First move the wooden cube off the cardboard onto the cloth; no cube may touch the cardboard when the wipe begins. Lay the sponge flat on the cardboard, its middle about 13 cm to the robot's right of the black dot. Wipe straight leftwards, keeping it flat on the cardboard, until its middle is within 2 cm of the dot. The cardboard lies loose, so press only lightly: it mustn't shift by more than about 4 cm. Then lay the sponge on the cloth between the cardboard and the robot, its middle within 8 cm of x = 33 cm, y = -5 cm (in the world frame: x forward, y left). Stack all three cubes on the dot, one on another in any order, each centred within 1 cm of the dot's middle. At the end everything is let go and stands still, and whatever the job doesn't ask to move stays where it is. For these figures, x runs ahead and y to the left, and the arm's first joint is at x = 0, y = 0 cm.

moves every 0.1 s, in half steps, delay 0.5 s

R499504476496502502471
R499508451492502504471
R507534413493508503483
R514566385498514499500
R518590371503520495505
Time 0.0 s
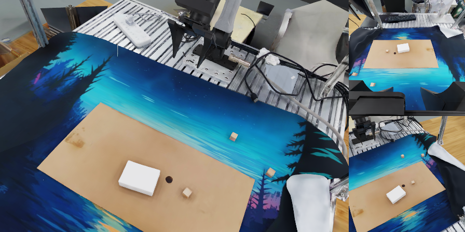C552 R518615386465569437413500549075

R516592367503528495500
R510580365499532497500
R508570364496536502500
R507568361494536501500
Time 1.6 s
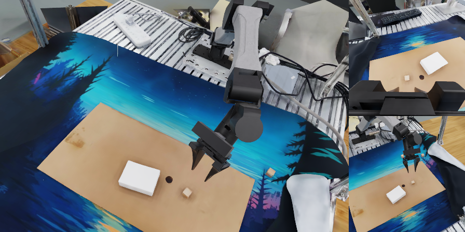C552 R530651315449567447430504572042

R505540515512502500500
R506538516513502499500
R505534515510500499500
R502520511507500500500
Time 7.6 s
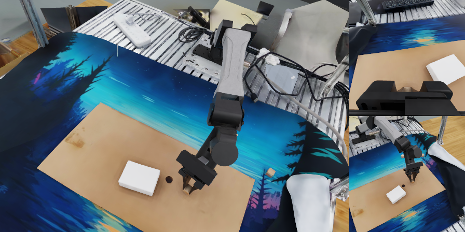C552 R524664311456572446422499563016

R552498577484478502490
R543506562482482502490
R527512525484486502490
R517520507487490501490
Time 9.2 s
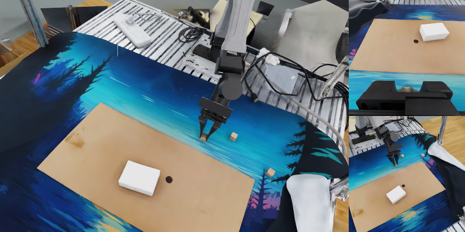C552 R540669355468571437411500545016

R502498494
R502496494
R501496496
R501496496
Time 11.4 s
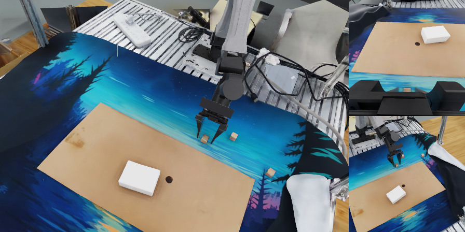C552 R540668353468569435410500544045

R495436508
R488404504494500501500
R443396477487502506500
R405410459482500505500
R368448454486502507500
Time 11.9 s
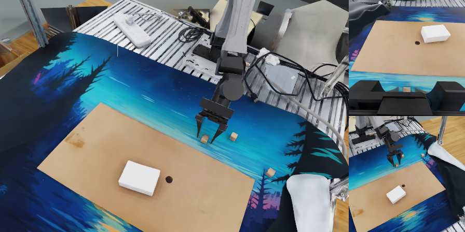C552 R540668354469571437410500544045

R355482455491500506500
R364508452494496506500
R370512446492492504500
R370498439487492508460
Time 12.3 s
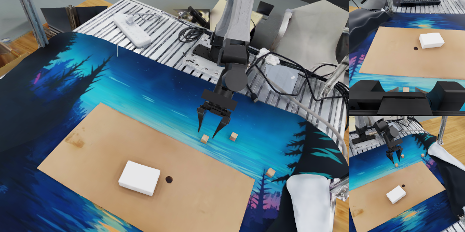C552 R537657352468569435410500544045

R367484432482492510460
R381482434482492510467
R397488442483492508488
R434504462489494505500
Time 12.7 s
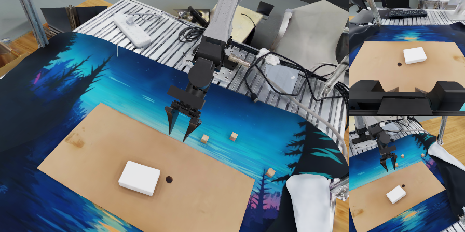C552 R513654345463565434412499548045

R462518478493494503500
R485516490496494502500
R490506493
R491494492494498501500
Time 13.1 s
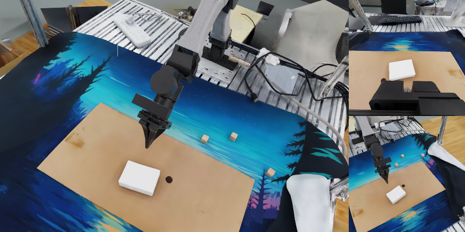C552 R492655336462560430412499548000

R491488492493500503500
R490490493493500503500
R489492495
R492494497
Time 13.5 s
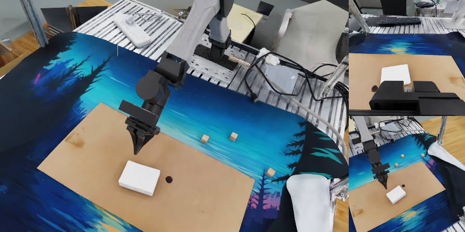C552 R486658333463560429411499546000

R493498500
hold
hold
hold
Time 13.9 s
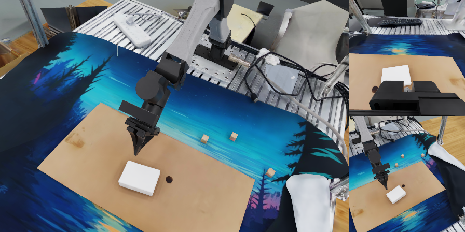C552 R486657332463558427411499545000

hold
R499512497
R497522493497500501500
R499538494
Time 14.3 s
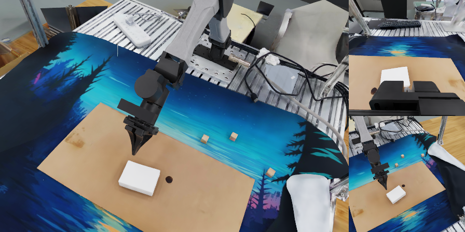C552 R485657332463557427411499545000

R501550498500500500500
R503552495
R505552489
R502538475
R498520463
R495512456
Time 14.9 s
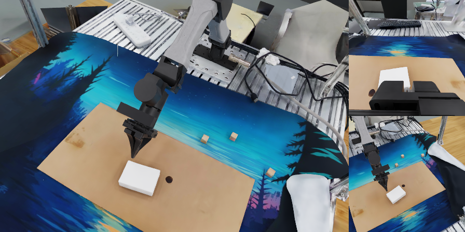C552 R484659331462556426411499545000

R506518458508500496500
R512520460509500494500
R512522463510502492500
R513522470510502492500
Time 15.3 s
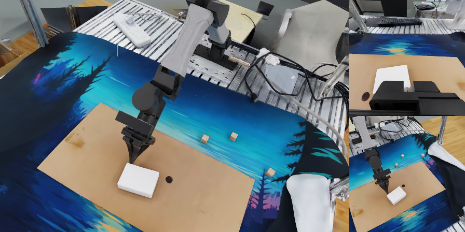C552 R482665328462555425411499545000

R513524477512504493500
R514524493512504493500
R517524504512504493500
R518522509510504492500
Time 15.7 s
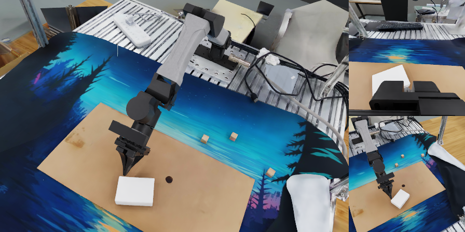C552 R479664318462552424410499544000

R515520510509504494500
R514516507506504494500
R513514506506502494500
R514514504505502496500
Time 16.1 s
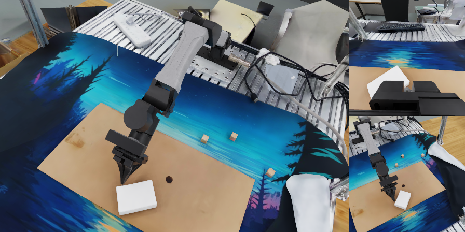C552 R479664313462553424410499544000

R509510504
R506506502
R501506503
R498504503
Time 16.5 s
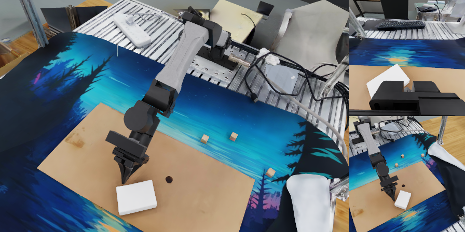C552 R479666314462555425410499545000

R498504503
R499504502
hold
hold
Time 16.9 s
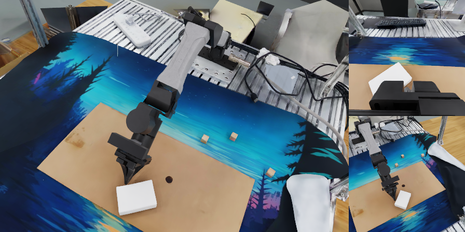C552 R481667314463557427411499545000

R499504502
R499504502
R499504502
R499502502
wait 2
R490500493
R483498486497500501500
R476494475493500503500
R475484465489498505500
R476480460487498506500
R480480458487500506500
R488482456487500506500
R495480453487500506500
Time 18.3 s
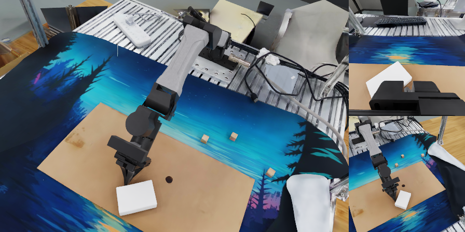C552 R481668314463557427411499545000

R501480455488500504500
R506480458489500505500
R511482469493498503500
R511482479
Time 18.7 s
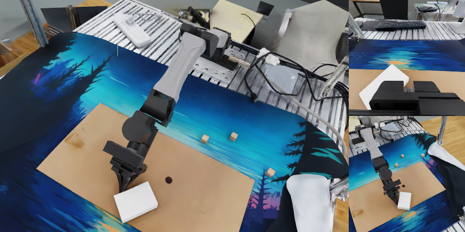C552 R478669308461553424411499545000

R507482486
R504482491
R504482491
R503484492
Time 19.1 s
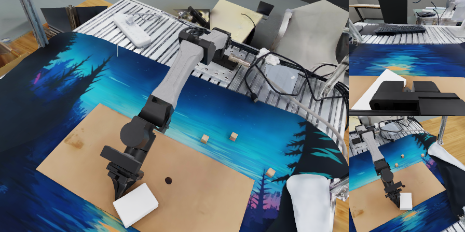C552 R476669303460549422411499546000

R504488493
R505494496
R506500499
hold
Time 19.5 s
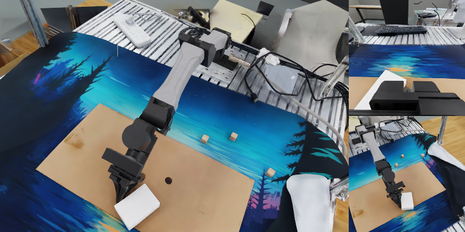C552 R477669302460548422411499545000

hold
hold
hold
R496486509
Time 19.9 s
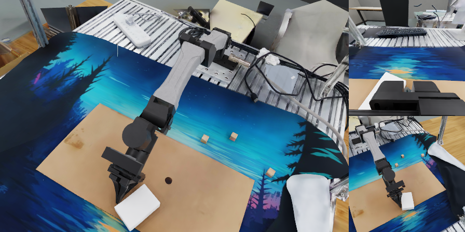C552 R477667301460547421411500545000

R495472516
R491448528500502500500
R486412536496504502500
R501396524492510504500
R508388510488520507500
R527402484483536511540
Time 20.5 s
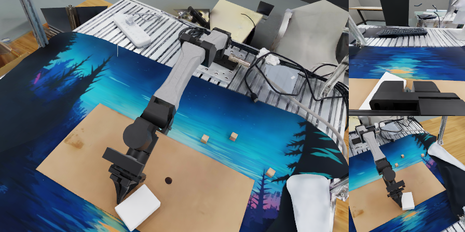C552 R477668301460548422411500545000

R548426467482550510540
R562456457482550510540
R556470458482548510540
R518486476485538509532
